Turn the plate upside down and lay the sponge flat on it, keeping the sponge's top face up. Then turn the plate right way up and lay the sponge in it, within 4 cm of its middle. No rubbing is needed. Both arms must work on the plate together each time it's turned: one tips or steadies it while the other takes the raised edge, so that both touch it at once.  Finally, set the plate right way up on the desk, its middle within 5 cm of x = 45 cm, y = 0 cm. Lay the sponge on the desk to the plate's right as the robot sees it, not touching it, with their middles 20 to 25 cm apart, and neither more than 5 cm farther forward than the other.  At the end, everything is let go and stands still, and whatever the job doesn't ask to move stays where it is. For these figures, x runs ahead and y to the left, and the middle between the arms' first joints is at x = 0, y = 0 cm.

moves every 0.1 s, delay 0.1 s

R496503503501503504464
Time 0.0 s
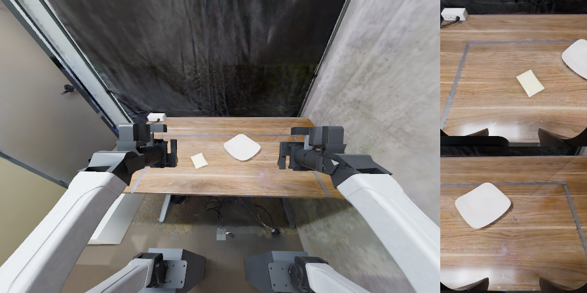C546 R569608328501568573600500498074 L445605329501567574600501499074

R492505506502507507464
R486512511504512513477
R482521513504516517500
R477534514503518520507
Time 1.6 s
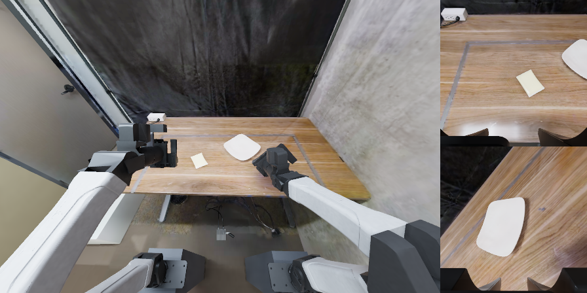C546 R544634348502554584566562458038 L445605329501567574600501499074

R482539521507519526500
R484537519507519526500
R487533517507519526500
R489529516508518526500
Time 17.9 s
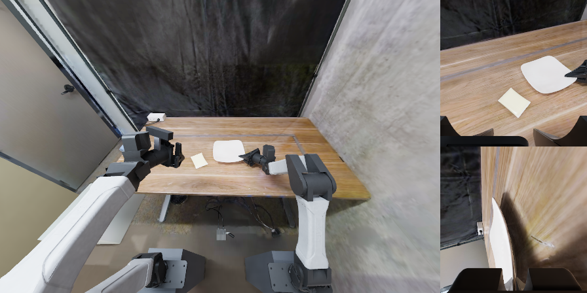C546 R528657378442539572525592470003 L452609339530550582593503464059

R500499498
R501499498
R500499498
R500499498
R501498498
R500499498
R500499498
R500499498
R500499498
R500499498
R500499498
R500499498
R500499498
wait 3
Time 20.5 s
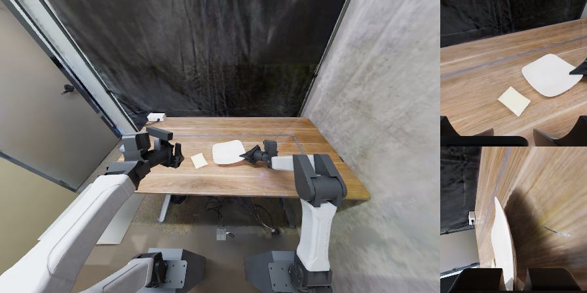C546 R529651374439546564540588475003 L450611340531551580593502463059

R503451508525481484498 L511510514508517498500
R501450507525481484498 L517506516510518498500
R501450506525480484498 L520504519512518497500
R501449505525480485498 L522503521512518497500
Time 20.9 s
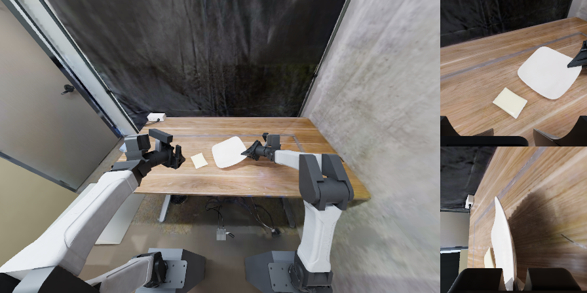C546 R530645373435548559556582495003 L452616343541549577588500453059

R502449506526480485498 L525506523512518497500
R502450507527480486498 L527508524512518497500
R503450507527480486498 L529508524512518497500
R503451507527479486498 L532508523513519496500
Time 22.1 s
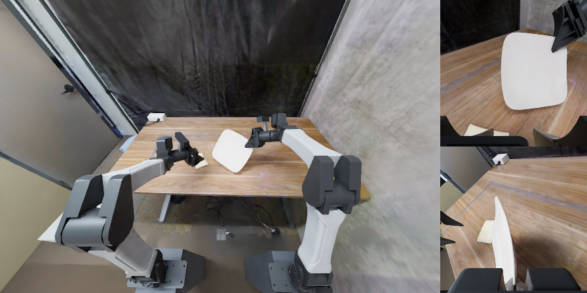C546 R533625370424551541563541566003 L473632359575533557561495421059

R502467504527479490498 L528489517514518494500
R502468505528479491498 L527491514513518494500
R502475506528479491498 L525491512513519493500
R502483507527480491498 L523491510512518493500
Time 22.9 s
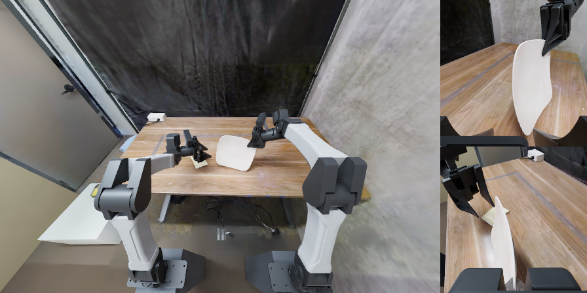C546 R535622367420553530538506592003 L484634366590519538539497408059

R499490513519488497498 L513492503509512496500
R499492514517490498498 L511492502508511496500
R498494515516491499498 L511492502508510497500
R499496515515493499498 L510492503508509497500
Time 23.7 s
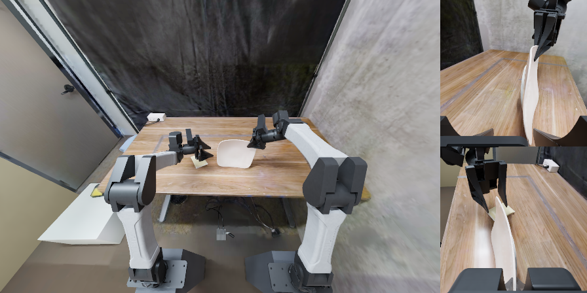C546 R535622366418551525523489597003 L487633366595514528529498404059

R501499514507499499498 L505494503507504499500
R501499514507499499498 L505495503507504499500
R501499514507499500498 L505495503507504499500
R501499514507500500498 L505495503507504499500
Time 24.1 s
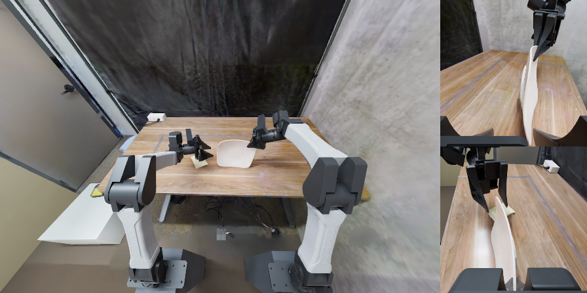C546 R535622366418551525522489597003 L487633366595513528529498404059

R502499514506500499498 L505495503507503499500
R501499514506500499498 L505495503507503499500
R501499514506500499498 L504495503506503499500
R501499514506500499498 L503496502504503499500
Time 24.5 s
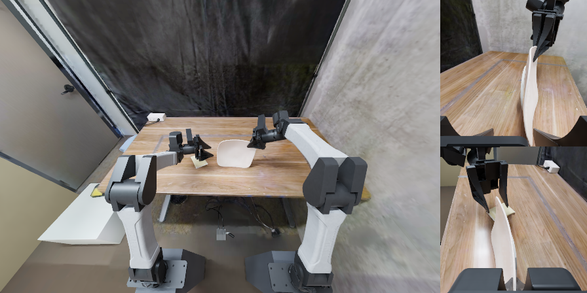C546 R535622366417551525522488597003 L487633366595513528528500404059

R501499514506500499498 L503497502504503499500
R501499514506500499498 L503497502504502499500
R501499514506500499498 L503496502504502499500
R501499514506500499498 L503496502504502500500
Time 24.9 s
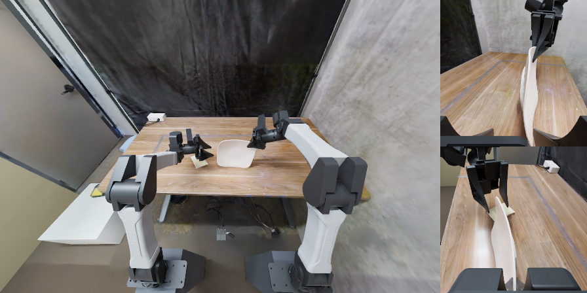C546 R535622366417551525522488597003 L487633367595512527527501404059

R501499513505500500498 L502497501503502500500
R501499510504500500498 L503497501502502500500
R501500506 L503498501502502500500
R501500503 L503498500
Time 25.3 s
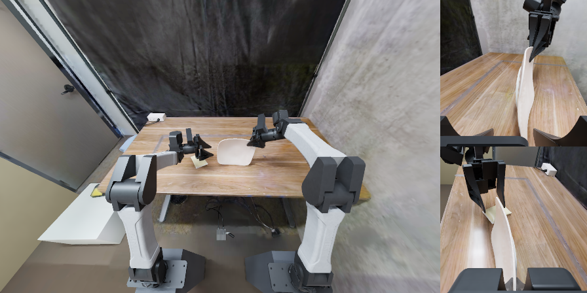C546 R535621369417550527522484596003 L487632367595512527527502404059

R501500502 L502499500
R501501502 L502499499
R501500502 L503499499
L503499499
L503499499
L502499499
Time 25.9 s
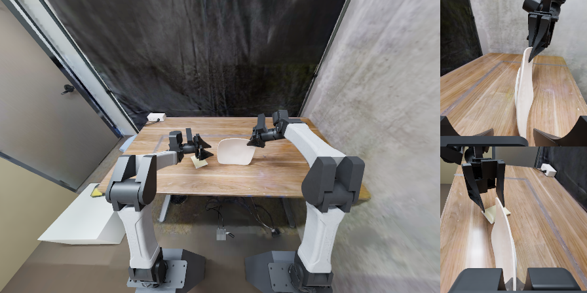C546 R535621369417549527521483596003 L487632367595512527527502404059

L503499499
L506497498498504496500
L509495497494506493500
L519496504496504494495
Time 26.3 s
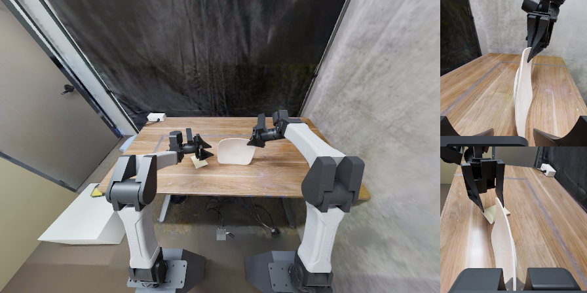C546 R535621370417549527522483596003 L488632367596511526526501403059

L527496511499501496495
L532494512502500498484
L533494513503498498488
L526495513503497499480
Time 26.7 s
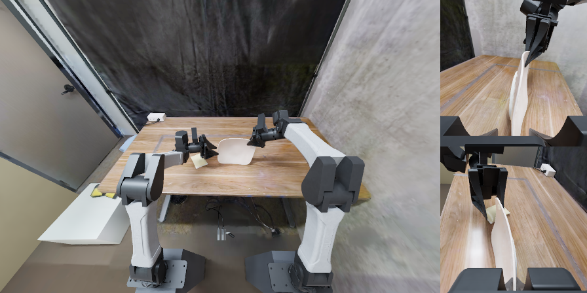C546 R535621370417549527522483596003 L497632367597508521521496402039

L520498514503496499492
L512499513502495499478
L507499512502495499493
L503499508502497499480
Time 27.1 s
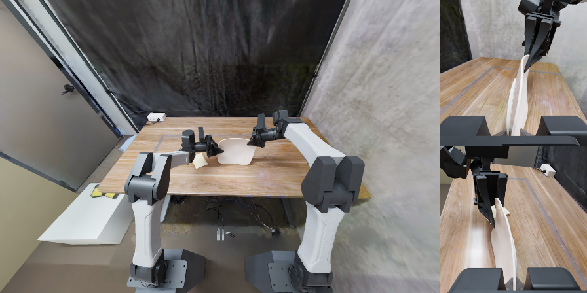C546 R535621370417549527522483596003 L503632369597507521522497402013

L502501503501499499493
L501502500
L501503496500501500500
L501503496
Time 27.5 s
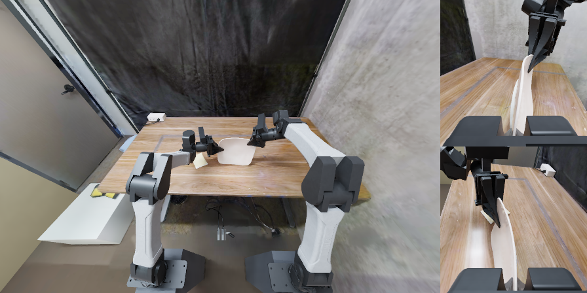C546 R535621370417549527522483596003 L504633370597507523523498403003

L501503496
L501503496
L501503496
R500498499500500500517 L501503496
R502496499501500500517 L501503496
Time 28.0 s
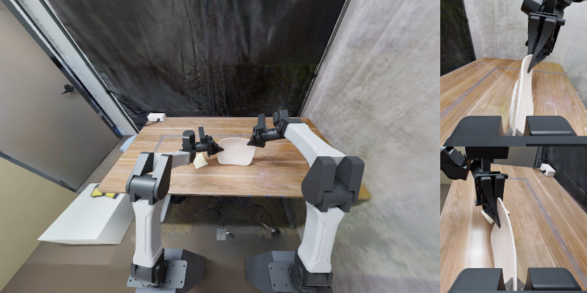C546 R535621370417549527522483596004 L504633370597507523523498403003

R507488498502500500532 L501502498
R512480498504500500514 L501499502500499499497
R521475493503500500515 L496497503
R527475485 L490496503500498499497
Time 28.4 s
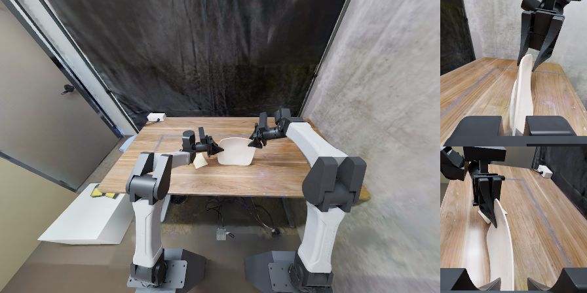C546 R538618371418548530523480595038 L504633370597507523523498403003

R529480478 L492481503503497500497
R529484475496498500500 L495466503506497501497
R520488475495497500500 L497461502506497501497
R512483477494500501493 L499458500510496504497
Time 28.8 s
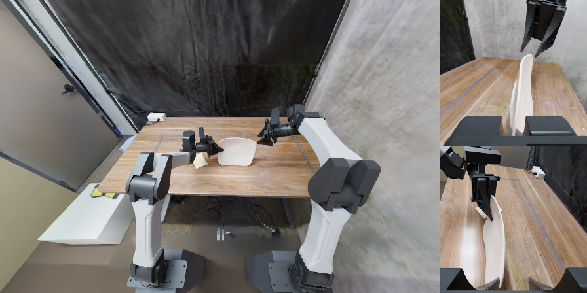C546 R549612370419548533525476594042 L504633369597508523523496403003

R505484479492504503493 L500456499515495506497
R504492480486509505500 L502458500521494509497
R507493480482514507500 L504463500525493511497
R510493478480517509500 L504469502527493512497
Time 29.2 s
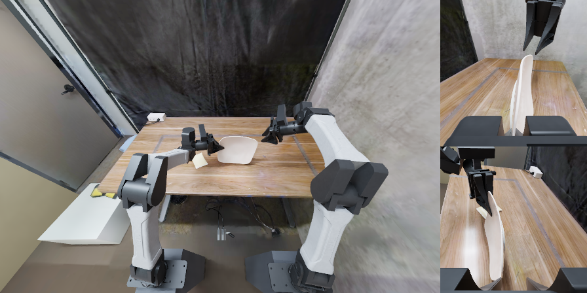C546 R552609368419548534529481594036 L505626368596511526525507403003

R511493477480519509500 L503472504528492513497
R511492478481519509500 L503472506529492514497
R509491480482519509500 L502470508530492515497
R509493482483520509500 L502468508530492515497
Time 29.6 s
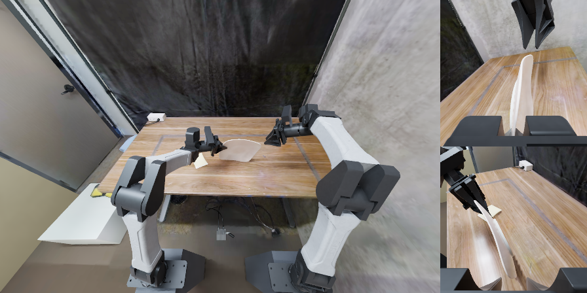C546 R556610364421548538545503589036 L508625367593517531525529408003

R510495483484520508500 L501468508531492516497
R510496484485521508500 L500469508531492516497
R510495486486521508500 L500470508530492517497
R509495487487522508500 L499470508530492518497
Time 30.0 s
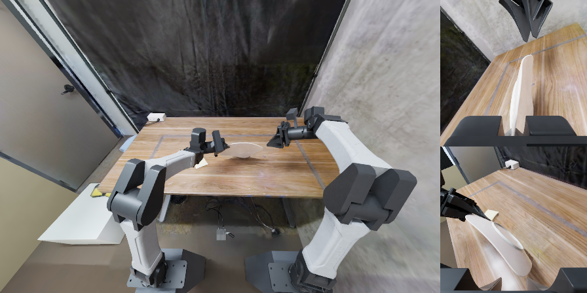C546 R559611360424548544558522578036 L512624367589524538522552417003

R509494489487522509500 L499469508530493518497
R508495490487522509500 L498471508530493519497
R508495490487522509500 L497472508530494519497
R507496490487522510500 L497474508529494520497
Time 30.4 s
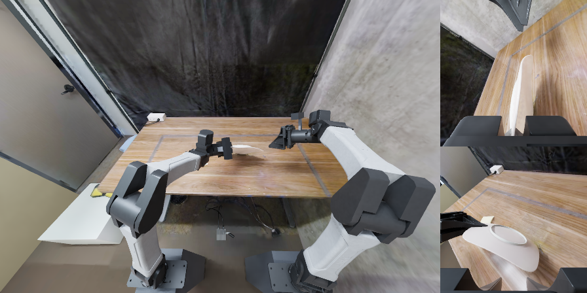C546 R561611358429548551569537562036 L515624367584530545512571431003

R507496490487522510500 L497475508528494520497
R506499491489520510500 L496482508526495519497
R505501492491518509500 L494486508523495517497
R503503493492515507500 L492489508520495515497
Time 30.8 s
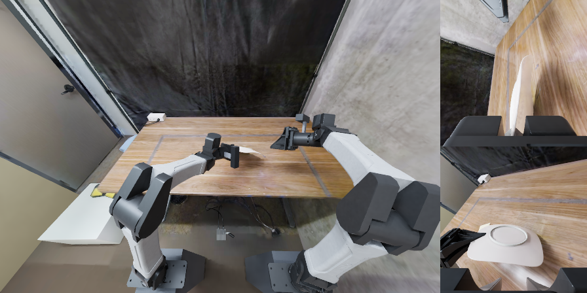C546 R563613356434548558574551543036 L519626367578536551497584446003

R503501494494512505500 L490490509518495512497
R502500495495511504500 L490491510516495510497
R502500493496511504500 L490492511514495509497
R502500492496511504500 L491493511513495509497
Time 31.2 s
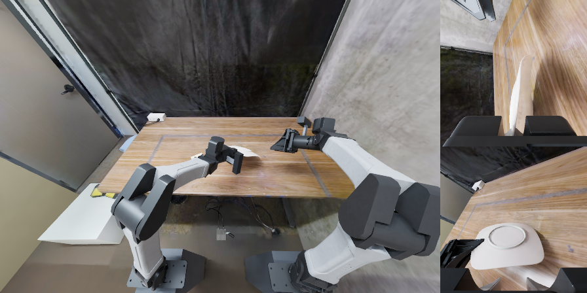C546 R564615356437548561575558533036 L519628367574538555487589456003

R503500492496510504500 L493495510513495509497
R503500494496510504500 L494497510513496509497
R503499494497509503500 L495497510512496508497
R501498493498507502500 L495495510510496505497
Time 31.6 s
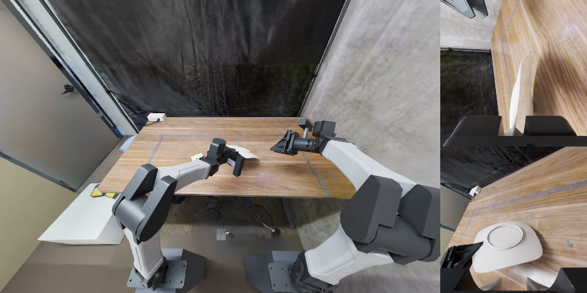C546 R565617356439547564574562525036 L519629367571540558480590462003

R501496493499505500500 L494494511508496503497
R501495493499504500500 L493493510507496502497
R500495493499504499500 L494493510506496502497
R500495492499504499500 L494493510506497501497
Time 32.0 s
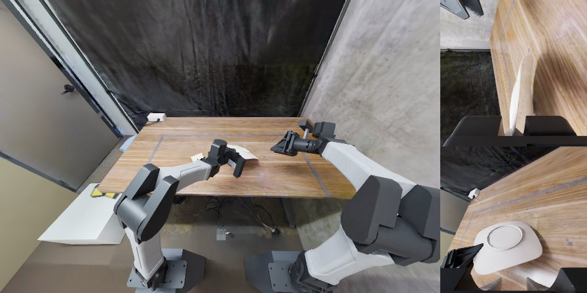C546 R565617356440547565574564522036 L519629367570541559477591464003

R500496492499503499500 L494492509506497501497
R500495492500503499500 L494492509506497501497
R500496492 L494492509506497501497
R500496492 L494492509505497501497
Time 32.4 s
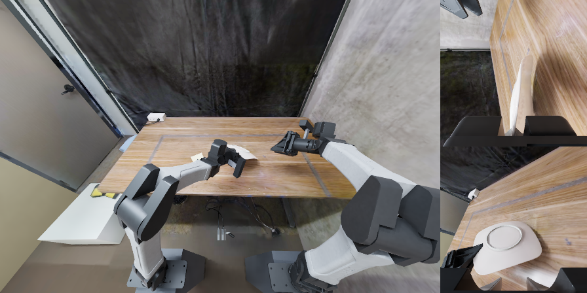C546 R565617356440547565574563522036 L519629367569541559477591464003

R500496492499503500500 L495492509505497501497
R499496491499503500500 L494492509505497501497
R499497491499503500500 L494492509505497501497
R499497491 L495492509505497501497
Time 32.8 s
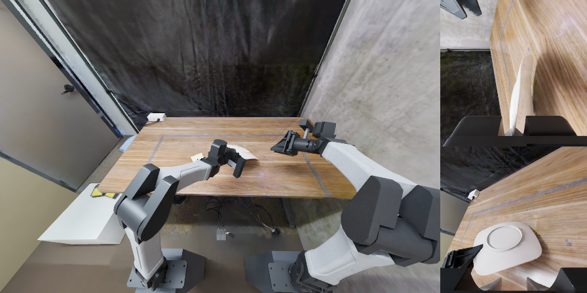C546 R565617356440547565574563522036 L519629367569541559477591464003

R500497491 L495492509505497501497
R500496491 L495492509505497501497
R500496491 L495492509505497501497
R499496491 L494492509505497501497
R499497491 L495492509505497500497
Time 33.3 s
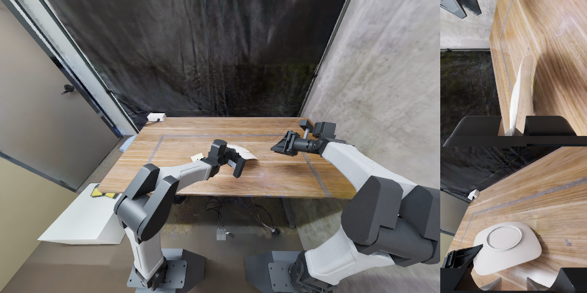C546 R565617356441547565574564522036 L518629367569541560477591465003

R499496491 L497492507505498500497
R499496491 L498492506504498499497
R499496491 L498491506504498499497
R499496491 L498491506504498499497
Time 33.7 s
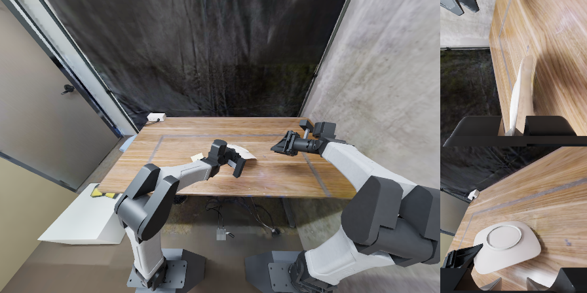C546 R565617356441547565574563522036 L518630368568541561476591465003

R499497491 L498491506504499499497
R500497493 L499491506504499499497
R500498496 L499491505504499499497
R501502498 L500491505504499499497
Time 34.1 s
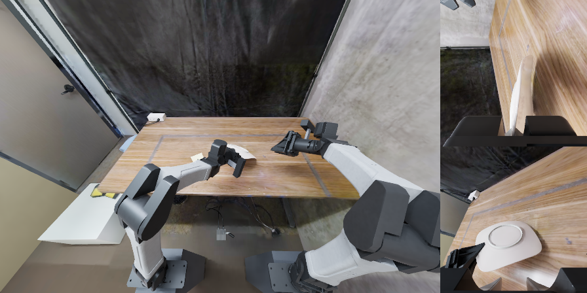C546 R565616354441547566574563521036 L518630368568541561476591465003

R501502498 L499491506504499499497
R501503498 L498491506504499499497
R499504496497501500500 L500490510509498501497
R498505494495500500500 L502488514515498504497
R499504495496501500500 L497490510512497505514
R499503496497501500500 L495491504508498505512
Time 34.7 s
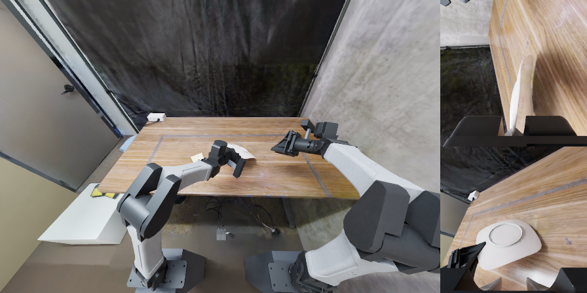C546 R565616354442547566575563521036 L517631369566541563474591468003

R500502497 L489492499504498504524
R500501498499501500500 L485496496502498503509
R500501498 L481509493499498505518
R500501498 L481517491497498506508
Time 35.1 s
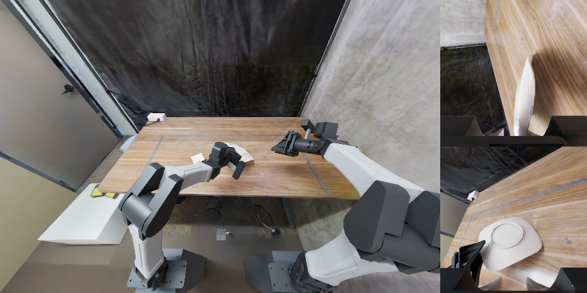C546 R565616354442547566575563521036 L516634369563544564469590469030

R500502498 L485506495499498504506
R500502498 L485511496499498504500
R500502498 L484519496498498505500
R500501498 L484523495497498505500
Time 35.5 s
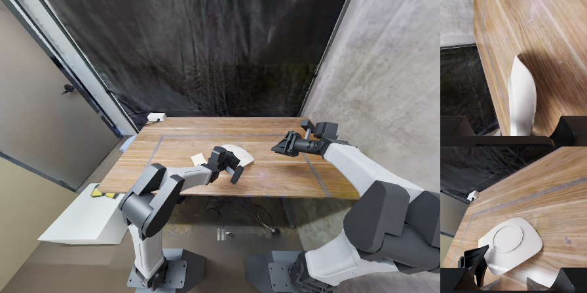C546 R565616354442547566575563520036 L513641365561549562465587466039

L483526495495498506500
L483530494494499507500
L484525495496499506500
L483521494497499505500
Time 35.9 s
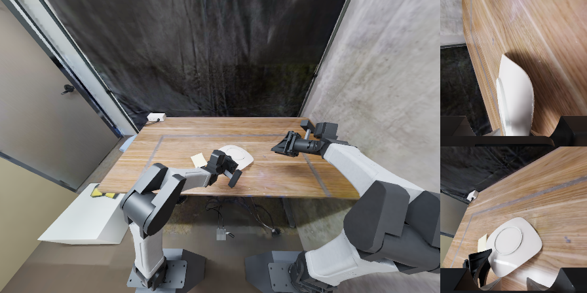C546 R565616354442547566575563520036 L511647363559554560461584463039

R499500498 L484502493501499501500
R499501497498500500500 L486483494505500498500
R487503500498501501500 L485474491506501496500
R476505502497503503500 L485464490509502494500
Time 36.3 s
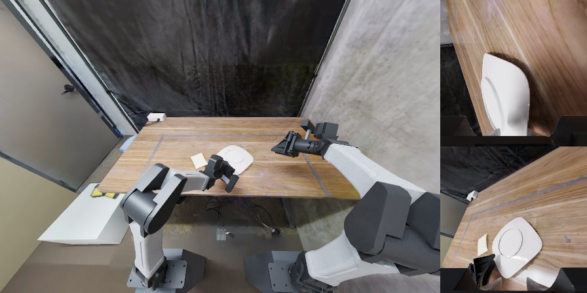C546 R565616354443548567575563519036 L506655359556560557457580458039

R464509502496507505500 L485459490511502492500
R454509504496508507500 L486464489511502492500
R462506506497508506500 L489474490508502493500
R465504510498510507500 L491477495502501492500
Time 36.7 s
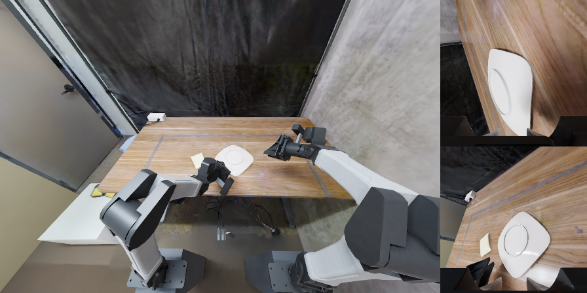C546 R555620352444550566573567511036 L500650354558554561460584463039

R466505511499511507500 L492475500498499491500
R465506510498511507500 L491472503496498490500
R460511509497510507500 L488476503492497489461
R462514510497511507500 L486483503488496489461
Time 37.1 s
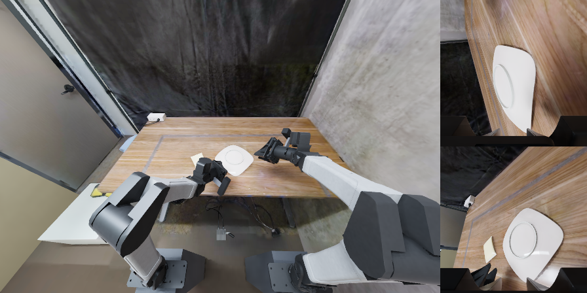C546 R544624352447550569570572502036 L497646354560551562466586463032

R463519510497511507500 L485487504485496489475
R461521509496512508500 L484492506483496488500
R460521510496512508500 L482495507482496488500
R462522511495512508500 L483498506482496489500
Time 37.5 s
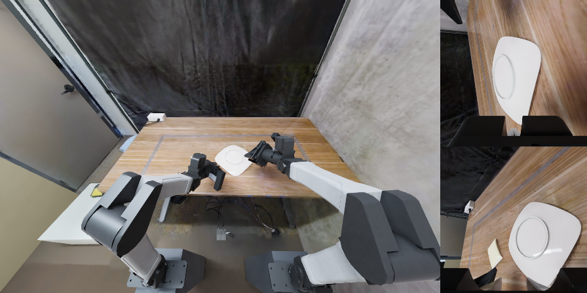C546 R531628353450549572565576494036 L491646357561552560476584451000

R461524511495512508500 L482502505481496489500
R460525510494513508500 L482506504479496488500
R464524508495511507500 L484510503479496489500
R461523508495511508500 L483511503478495489500
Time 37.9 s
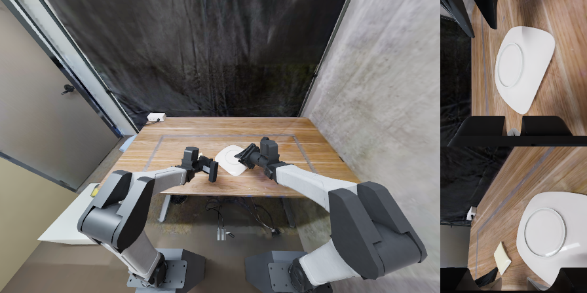C546 R519632354454547575558580485036 L484644361562553558487580441000

R461523509495512509500 L483509503477495489500
R464523508495511508500 L485506502479496490500
R462525507495511508500 L483505504479495489500
R461525508495511508500 L483506503478495489500
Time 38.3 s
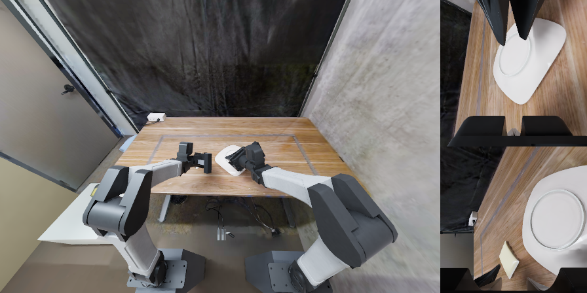C546 R507636354457547578550583477036 L478645365563555554498571430000

R461523509496511508500 L484508503478495489500
R458522509496511508500 L483508503477495489500
R456517511497511509500 L483507502477495488500
R459513513499511509500 L485506501478495489500
